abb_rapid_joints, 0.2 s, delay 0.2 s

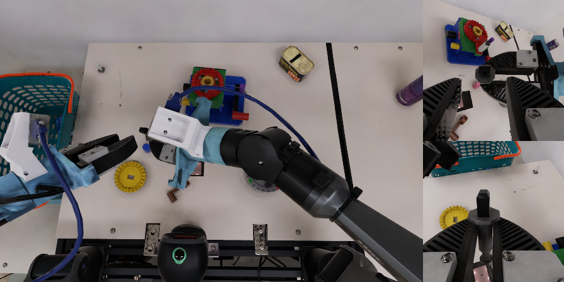R joints 44 86 -65 40 30 -59, 259 83 212, 28 74 -61, 95 -29 9, 16. L joints 2 46 -43 -52 56 20, 231 138 264, 60 -62 -50, -26 -74 62, 47. Camera 109 -27 685, 29 1 -96, 1 -100 -1
T_ROB_R: MoveAbsJ [44.2,85.8,-64.7,40.4,29.9,-58.8], vmax, fine, tool0;
T_ROB_R: g_MoveTo 15.8;
T_ROB_L: MoveAbsJ [2.4,46.4,-43.1,-52.5,56.1,20.3], vmax, fine, tool0;
T_ROB_L: g_MoveTo 46.9;

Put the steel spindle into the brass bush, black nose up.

T_ROB_R: MoveAbsJ [44.2,85.8,-64.7,40.4,29.6,-58.8], vmax, fine, tool0;
T_ROB_R: g_MoveTo 0.0;
T_ROB_L: MoveAbsJ [-0.6,47.8,-42.0,-52.7,52.2,20.7], vmax, fine, tool0;
T_ROB_L: g_MoveTo 46.4;
